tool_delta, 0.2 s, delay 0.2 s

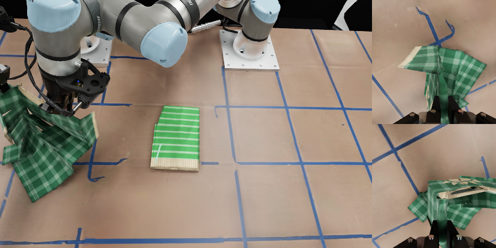R -447 546 408, 0 99 -17, 91 -7 -42, 12. L -272 550 346, -27 96 -4, -38 -14 -91, 11. Camera 810, 6 86 50, 100 -7 0

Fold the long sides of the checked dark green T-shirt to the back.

R478517483497498517488 L517513475493500494489
